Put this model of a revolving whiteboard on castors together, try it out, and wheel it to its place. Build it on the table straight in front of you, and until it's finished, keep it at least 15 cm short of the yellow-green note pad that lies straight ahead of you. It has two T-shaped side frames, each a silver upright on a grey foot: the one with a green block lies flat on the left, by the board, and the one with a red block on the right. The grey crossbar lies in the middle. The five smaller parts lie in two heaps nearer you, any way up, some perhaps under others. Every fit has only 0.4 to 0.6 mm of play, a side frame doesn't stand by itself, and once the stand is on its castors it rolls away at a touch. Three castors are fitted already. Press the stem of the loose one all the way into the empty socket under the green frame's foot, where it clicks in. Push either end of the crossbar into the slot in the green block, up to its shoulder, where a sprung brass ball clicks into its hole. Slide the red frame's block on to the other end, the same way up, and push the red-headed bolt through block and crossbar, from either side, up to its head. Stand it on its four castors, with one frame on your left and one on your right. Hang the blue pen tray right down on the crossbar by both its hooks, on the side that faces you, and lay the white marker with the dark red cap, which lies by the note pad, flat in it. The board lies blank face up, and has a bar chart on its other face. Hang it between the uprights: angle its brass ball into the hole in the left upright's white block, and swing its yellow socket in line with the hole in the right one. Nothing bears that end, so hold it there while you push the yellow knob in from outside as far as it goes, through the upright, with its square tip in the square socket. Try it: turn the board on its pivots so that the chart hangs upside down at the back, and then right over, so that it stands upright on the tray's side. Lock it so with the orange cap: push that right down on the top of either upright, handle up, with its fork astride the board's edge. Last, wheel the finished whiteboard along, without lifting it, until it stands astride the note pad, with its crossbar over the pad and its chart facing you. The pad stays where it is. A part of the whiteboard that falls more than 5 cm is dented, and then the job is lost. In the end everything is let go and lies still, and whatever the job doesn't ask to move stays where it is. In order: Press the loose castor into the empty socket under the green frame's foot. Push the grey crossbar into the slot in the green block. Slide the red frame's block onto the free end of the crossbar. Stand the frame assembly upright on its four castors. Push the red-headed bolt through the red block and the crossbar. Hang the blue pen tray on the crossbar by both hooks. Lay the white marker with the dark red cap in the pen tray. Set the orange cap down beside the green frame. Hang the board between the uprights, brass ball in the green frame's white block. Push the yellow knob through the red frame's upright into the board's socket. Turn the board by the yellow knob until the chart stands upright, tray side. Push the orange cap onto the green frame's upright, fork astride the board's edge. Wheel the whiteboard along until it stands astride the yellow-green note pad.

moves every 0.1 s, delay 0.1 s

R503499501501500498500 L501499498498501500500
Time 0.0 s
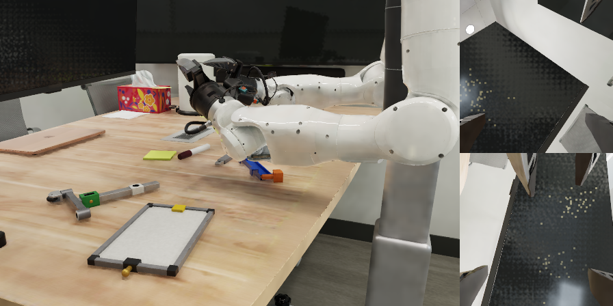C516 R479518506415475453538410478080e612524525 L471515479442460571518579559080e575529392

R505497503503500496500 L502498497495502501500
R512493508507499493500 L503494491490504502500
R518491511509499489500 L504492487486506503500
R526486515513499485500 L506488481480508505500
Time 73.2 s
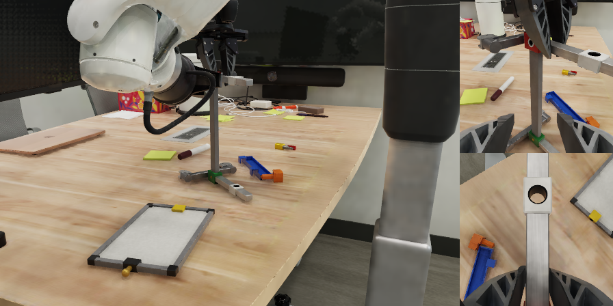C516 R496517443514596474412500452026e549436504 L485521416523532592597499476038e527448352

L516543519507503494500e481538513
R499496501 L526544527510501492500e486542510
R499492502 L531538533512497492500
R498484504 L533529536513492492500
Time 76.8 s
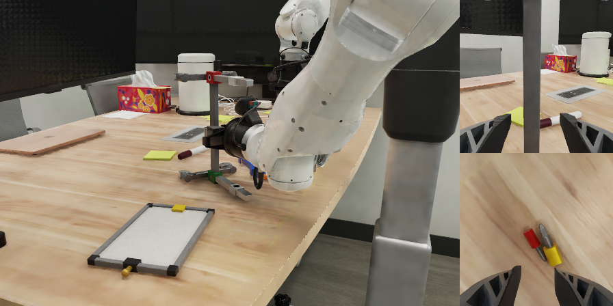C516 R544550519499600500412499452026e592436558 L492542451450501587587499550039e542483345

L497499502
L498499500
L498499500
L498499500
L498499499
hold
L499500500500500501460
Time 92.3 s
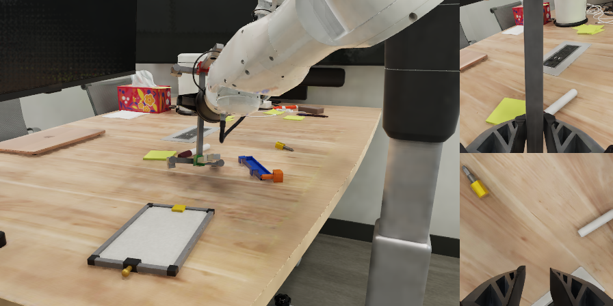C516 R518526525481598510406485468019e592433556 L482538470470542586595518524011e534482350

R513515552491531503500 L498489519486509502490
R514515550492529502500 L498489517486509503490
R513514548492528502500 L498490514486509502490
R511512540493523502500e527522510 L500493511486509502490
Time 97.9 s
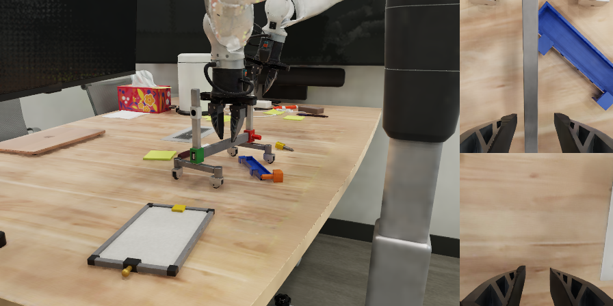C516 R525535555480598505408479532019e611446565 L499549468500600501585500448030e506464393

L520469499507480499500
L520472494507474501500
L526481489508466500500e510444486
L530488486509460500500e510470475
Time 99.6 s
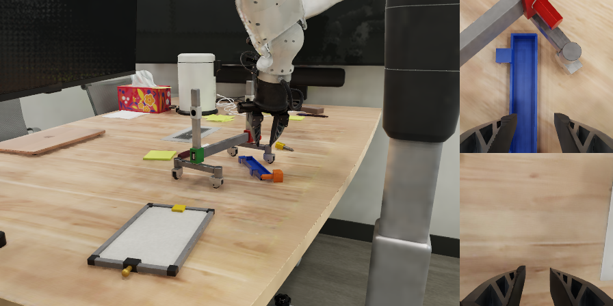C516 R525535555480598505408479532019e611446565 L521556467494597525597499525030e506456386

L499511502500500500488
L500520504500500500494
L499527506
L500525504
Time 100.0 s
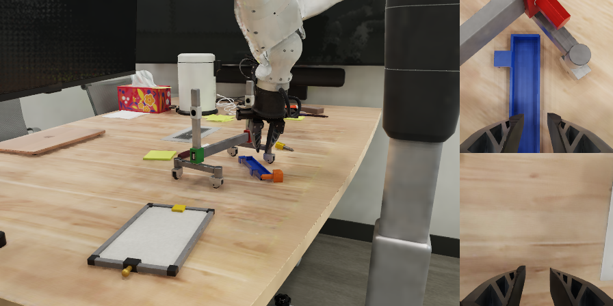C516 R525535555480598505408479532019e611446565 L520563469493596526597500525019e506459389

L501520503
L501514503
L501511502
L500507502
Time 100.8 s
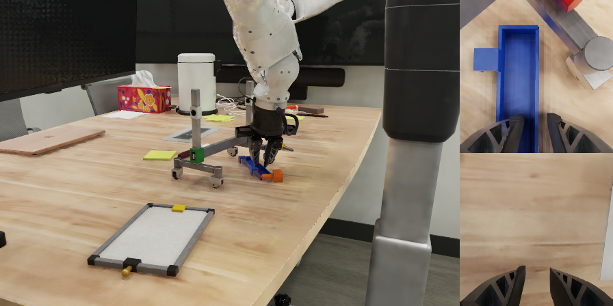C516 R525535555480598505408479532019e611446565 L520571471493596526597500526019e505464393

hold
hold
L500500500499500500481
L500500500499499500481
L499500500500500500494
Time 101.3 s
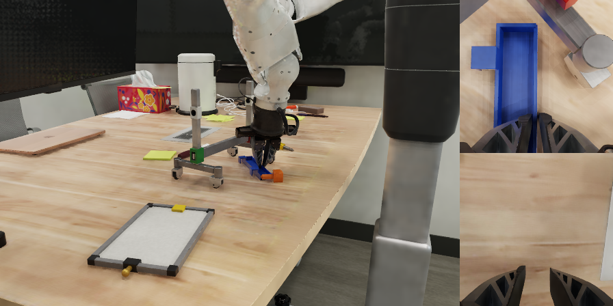C516 R525535555480598505408479532019e611446565 L520571470493597525597500526003e505464393

L500500500
hold
hold
hold
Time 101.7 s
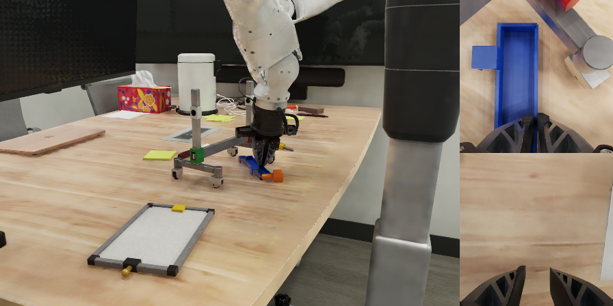C516 R525535555480598505408479532019e611446565 L520571470494597525597500526003e505464393

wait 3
L501498497
L502496494
L505491487
L508487482
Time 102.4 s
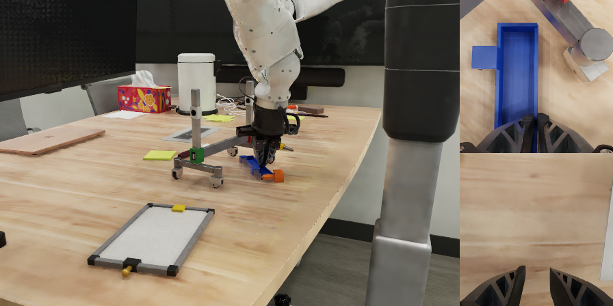C516 R525535555480598505408479532019e611446565 L521569468494597525597500526003e506463390

L518483477
L525480474
L522478480500506500498
L514477486500511500498
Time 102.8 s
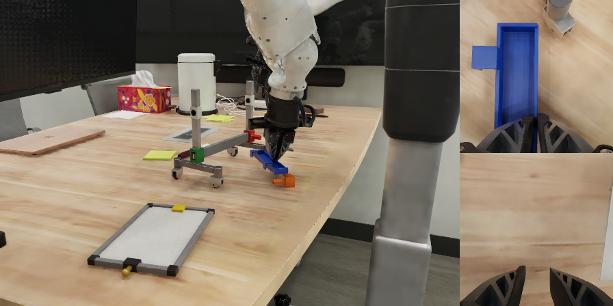C516 R525535555480598505408479532019e611446565 L529562458494597524597500522003e508459381

L492478497501518500498e508484481
L475480505501525500498e506479488
L461480510501526502498
L459480511500526502498
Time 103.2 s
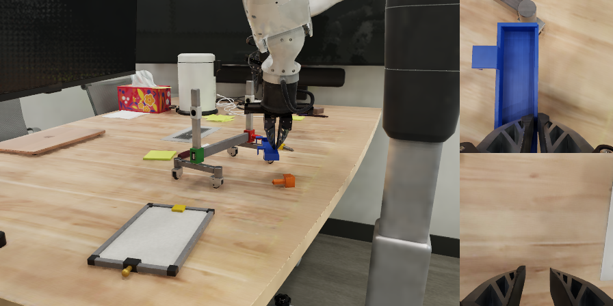C516 R525535555480598505408479532019e611446565 L523554459504596526599499487003e510451378

L459480510500526502498
L459481510500527502498
L466488507500521502498
L473495506500515502498
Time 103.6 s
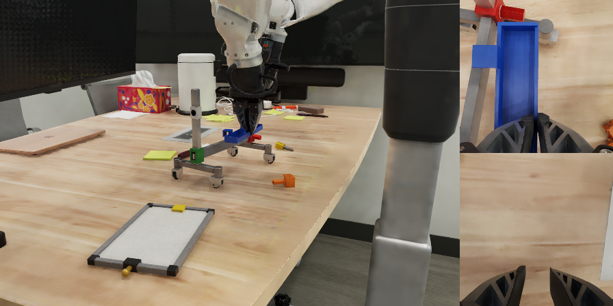C516 R525535555480598505408479532019e611446565 L509547463512596524587501451003e510441383

L487503502500508500498
L493508501500503500498
L500509499
L501507499
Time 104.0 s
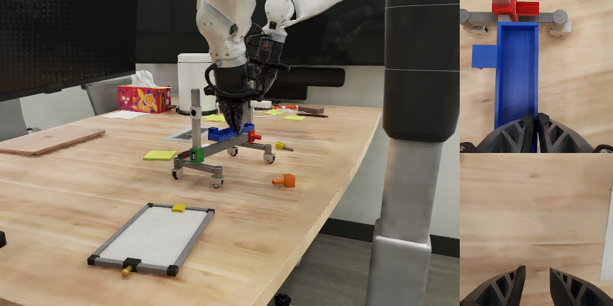C516 R525535555480598505408479532019e611446565 L505549464514596523583501444003e509440387

L501503499
hold
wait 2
L501502500
L501503499
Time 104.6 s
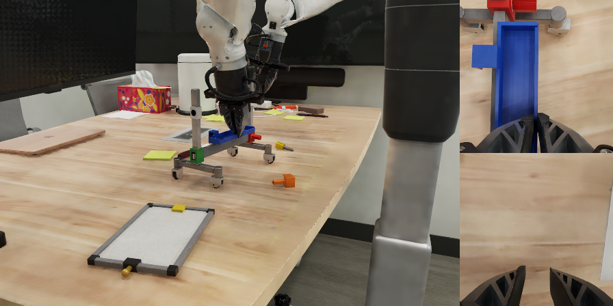C516 R525535555480598505408479532019e611446565 L505550464514596523583501444003e509441387

L502505499
L502507499
L502506499
L500505500
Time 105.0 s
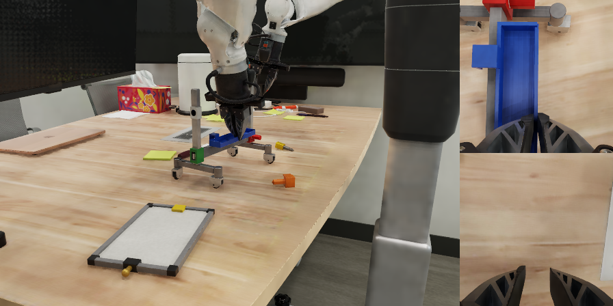C516 R525535555480598505408479532019e611446565 L506552464514596522583501444003e508442388

L498504501
L498503501
L498502501
L499502501
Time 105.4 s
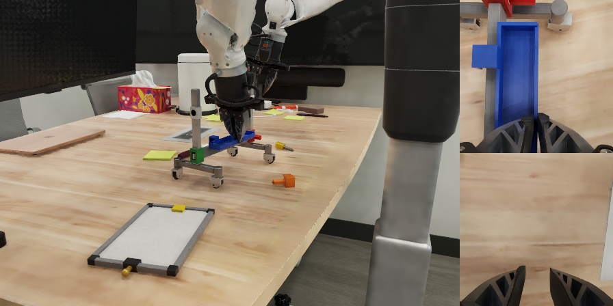C516 R525535555480598505408479532019e611446565 L505553464514596523583501444003e508442388

L499503501
L499505501
L499507500
L500505500
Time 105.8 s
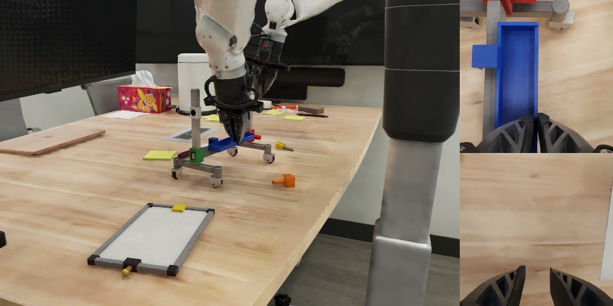C516 R525535555480598505408479532019e611446565 L505555464514596523583501444003e508443389

L500505500
L500507500
L500506500
L500504500
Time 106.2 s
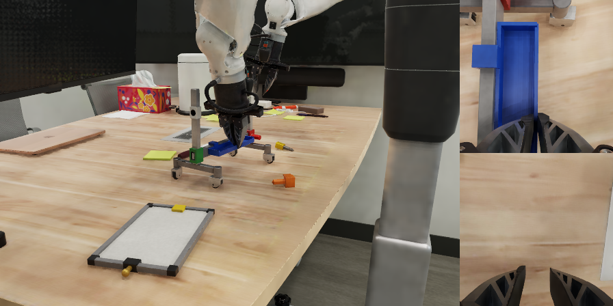C516 R525535555480598505408479532019e611446565 L505557464514596523583501444003e507444390

L500503500
L500503500
L500500500
L500500500
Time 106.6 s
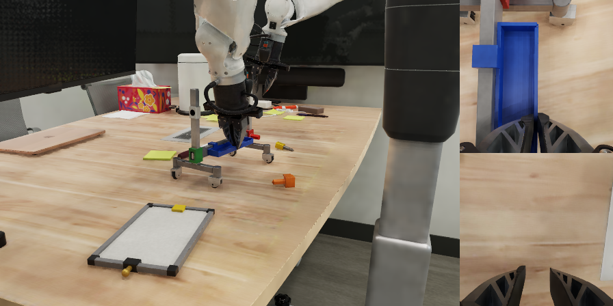C516 R525535555480598505408479532019e611446565 L504557465514596523583502444003e507445390

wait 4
L502500498
L503500497
L505500495
L506501494
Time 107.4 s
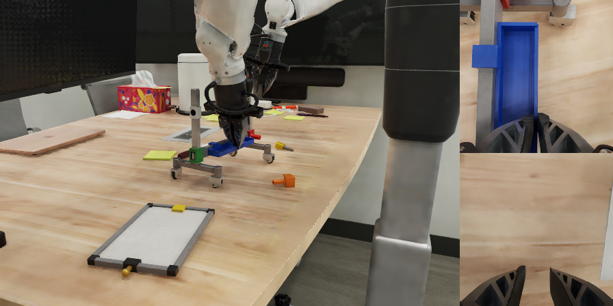C516 R525535555480598505408479532019e611446565 L505557464514596523583501444003e507444389

L506501493
L504500495
L504500495
L504500494
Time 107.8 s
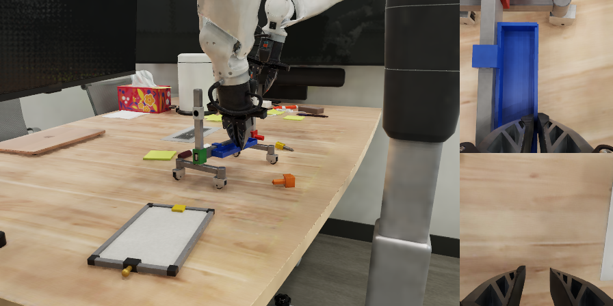C516 R525535555480598505408479532019e611446565 L507557462514596523583501444002e508444387

L505501493
L503501496
L503500495
L505500494
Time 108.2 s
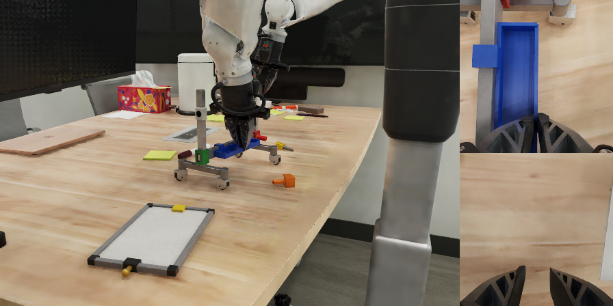C516 R525535555480598505408479532019e611446565 L509557461514596523583501444002e508444386

L505501493
L503501495
L503500495
L504500495
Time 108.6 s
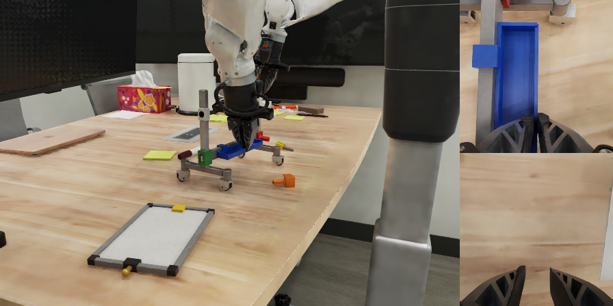C516 R525535555480598505408479532019e611446565 L510557459514596523583501444002e508444384

L502501496
L500501498
hold
hold
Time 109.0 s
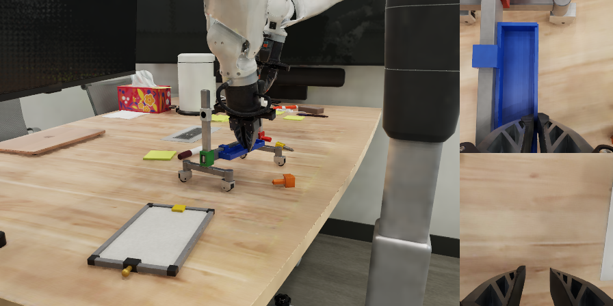C516 R525535555480598505408479532019e611446564 L511557458514596523583501444002e509444384

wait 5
R494502494498501500519 L500500499500500500514
R488505488497501500519 L501501500500500500511
R474510475495502499510 L501500501500500500507
R464515464492504498500
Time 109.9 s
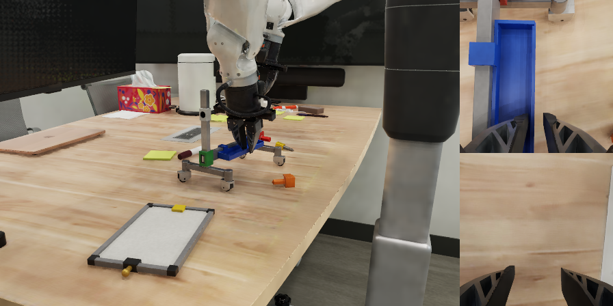C516 R520536550479598501409480536037e604447563 L511557458514596522583501444012e509444384

R458518456491503498500 L500496500
R458521454490503498500 L500493500
R457522453490503498500e451525483 L498484498
R457522453490503498500e453529480 L497478496
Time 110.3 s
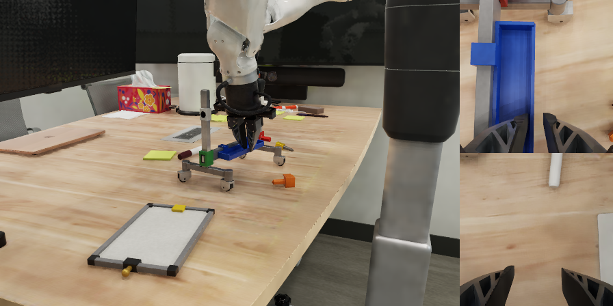C516 R501542534479597488412487545037e585452558 L511554457514596522583500444012e510442382

R459524450489503497500 L499480493500506502500
R458523450490503498500 L504484489499512503500
R462521455491503499500 L511492485497519505500
R468521460493502499500 L515499483496524506500
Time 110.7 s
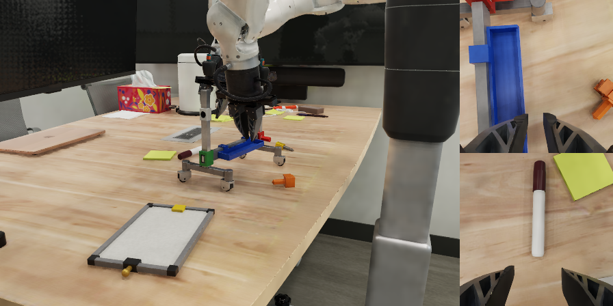C516 R484549516480595475414495552037e570461549 L512548452513598518572503431012e512437380

R481519474496501499500 L520502482496527506500e502492502
R491516482 L519502481496527506500e502493502
R496511492 L521503482496526506500
R498507494 L519504482495526506500
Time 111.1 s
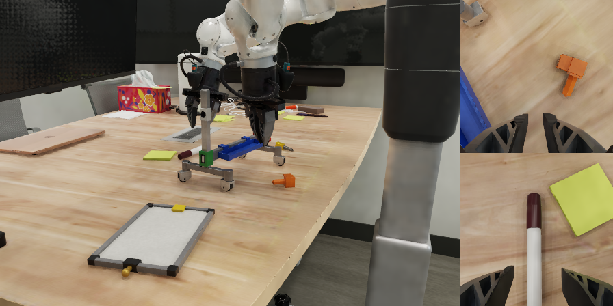C516 R479556509481594472415498553037e563467542 L519550445508599507540504408012e513433382

R499503497e500507498 L516506485496521504500
R499501498 L512508488497516503500
L507510494498509502500
L504511498
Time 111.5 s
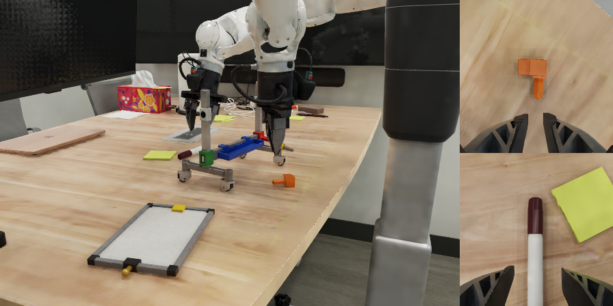C516 R478556508481594472415498552037e563468541 L524553440504600501516501401012e512431386

L502508500e496509501
L501505500e497507498
L500502501
hold
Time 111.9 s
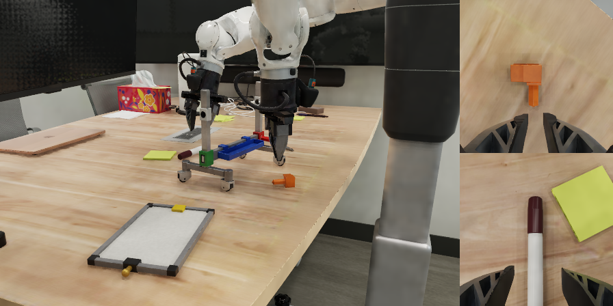C516 R478556508481594472415498552037e563469541 L525556439504600501516500401012e511433387

hold
hold
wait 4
R499505498 L501506500500500500518
R498511497 L501512500500500501518
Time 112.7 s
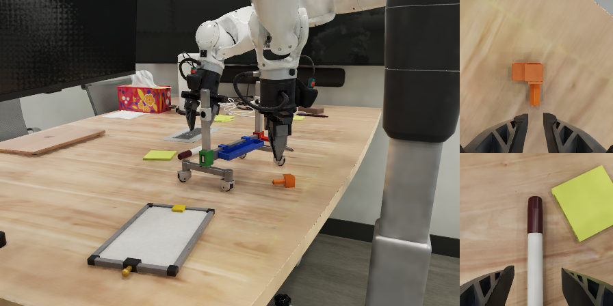C516 R478557509481594472415498553037e562470540 L525556440504600501516500401021e511434388

R497520493 L501520501500501502510
R496526491499499499500 L502526502
R498525490 L503524500
R499520491 L502519500
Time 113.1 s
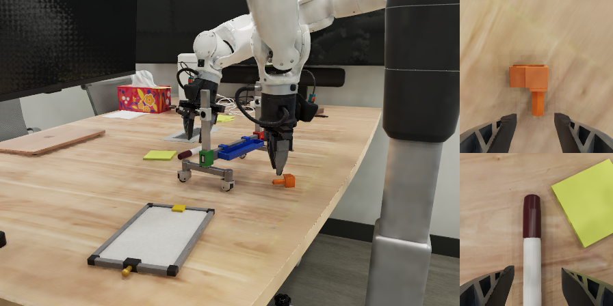C516 R476565506481594471415499553037e560474537 L525565441502600501515501401030e508439392

R498515493 L501514500
R498512495 L500511499
R499508496 L500508499
R500506497 L500505499
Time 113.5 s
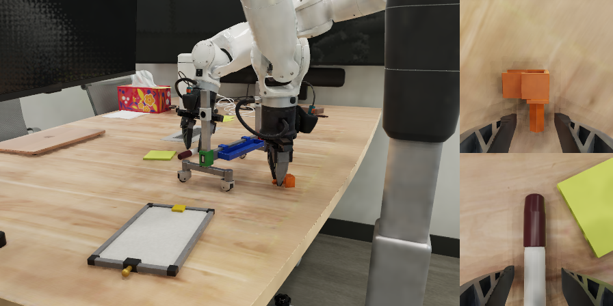C516 R476570505482594471415499552037e558477534 L525570441502600501515501401030e507443394

R500503499 L500502500
hold
hold
hold
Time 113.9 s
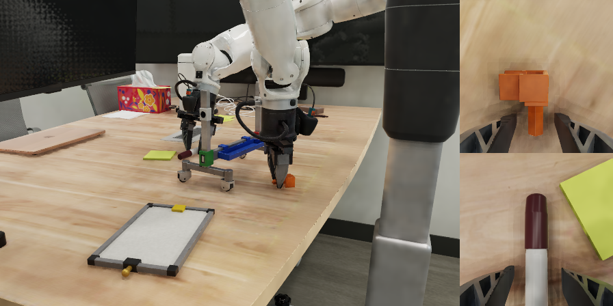C516 R476570504482594471415499552037e558477533 L525570440502600501515501401030e506444394

R500500499500500500463 L500500500500500501469
R500500499500500500463 L500500500500500500469
R500500500500500500478 L502500500500500500484
R500500500500500500486 L500500500500500500490
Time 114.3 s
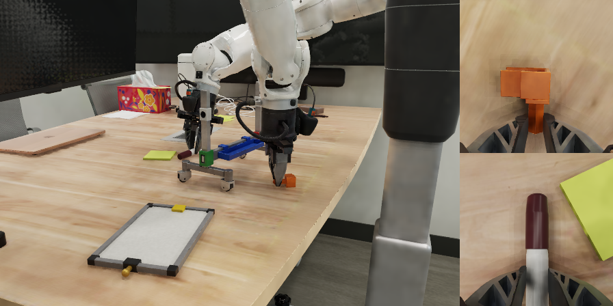C516 R476570504481594471415499552016e558477533 L525570441501600501515501401010e506444395

R500500500500500500486 L501500500500500500491
R500500500500500500486 L500500500500500500491
hold
hold
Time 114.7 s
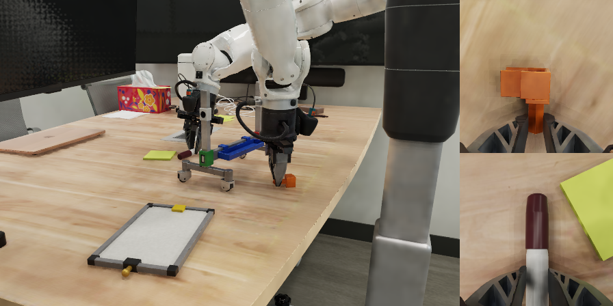C516 R476570504481594471415499552016e558477533 L525570441502600501515501401010e507443394

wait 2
R500496500 L500498500
R500492500 L500495500
R499481499 L500488500
R499473499 L499483500
R495467485498500504490 L499480500
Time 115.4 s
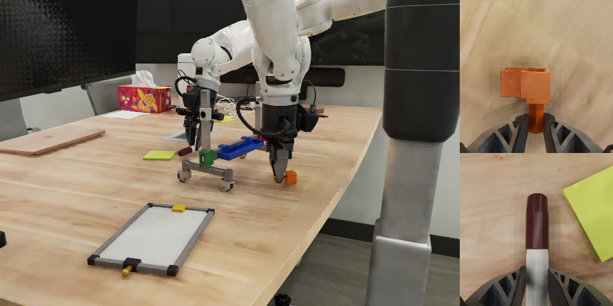C516 R476565503482594471415500552016e559474535 L526566440502600501515500401010e508441392

R492465473496500506490 L498479500
R495466458494499506490 L496484494501492501491
R497468450494500507490 L493489488501485501491
R508471445495500505490e505507504 L490495478500478500491
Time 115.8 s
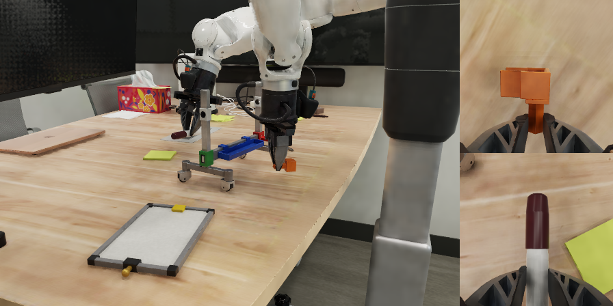C516 R473551487473590465415495552016e560472538 L524560437501600501526501403010e511437385

R518475445495500503490e505511503 L487499473500473500491
R532483450497500500490 L486501471500471500491
R542488456499501497490 L486502470500471500491e519515454
R551494468502501495490 L487503473501473500491e520516457
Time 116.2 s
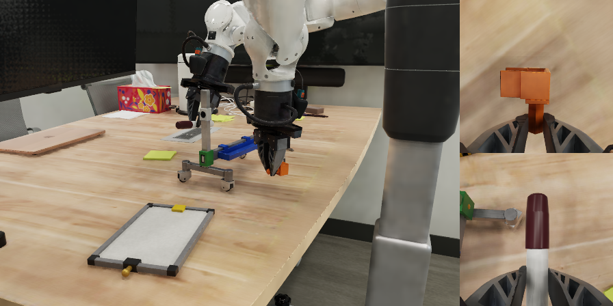C516 R484543466472589463416496554016e562473539 L519560425501600501562501422010e516440370

R559501477504501493490 L489504475501475499491
R554508487505501493490 L491508484500483500491
R543507499508501495490e497471505 L493511492500491501491
R523507502505501498490 L498514497500497500491
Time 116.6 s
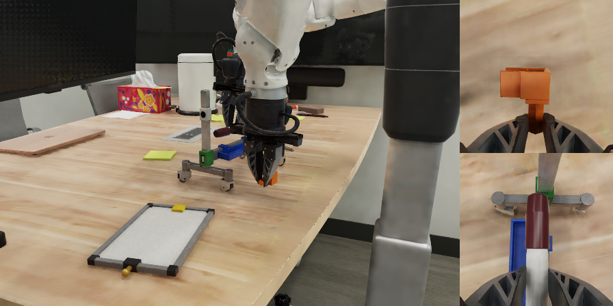C516 R507546460481594471417501556016e563472541 L516564418501600502580501440010e520445360

R508508502 L500515499
R502508501e497488498 L501512500
R501507501e495482497 L501510500
R496499502 L499506500
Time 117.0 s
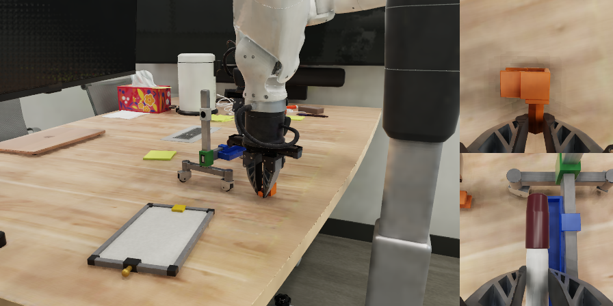C516 R510550460481594472417500556016e562467541 L516569418501600502581501441010e519448362

R497497501 L499504500
Re497488498 L499502501
Re497489498
R497497501
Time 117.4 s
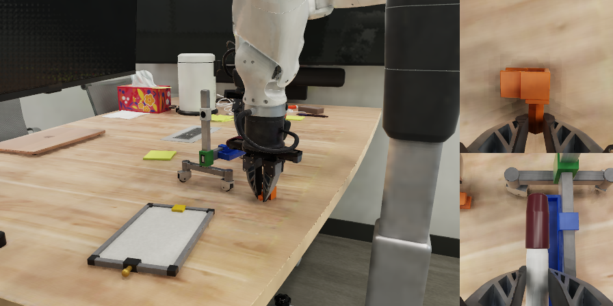C516 R509550461481594472417500556016e561463540 L516570418501600502581500441010e518449362

R498498499
hold
hold
hold
hold
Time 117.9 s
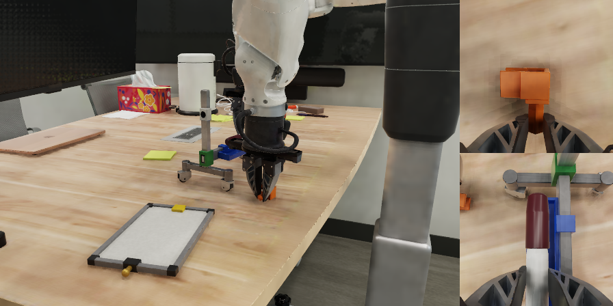C516 R509549460480594472417499556016e561462540 L515570418501600502581500441010e518449362

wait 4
R500501500
R500502501e496484495
R500502501e494479493
R496498502
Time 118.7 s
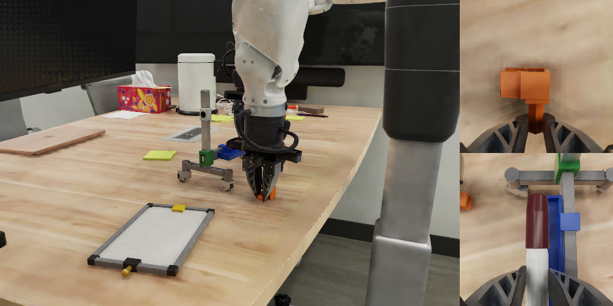C516 R509550460481594472418500557016e560459539 L515570418501600502581501441010e518449362

R497499501
R499502501501500500490e496488493
R499502501e495485491
R497500501
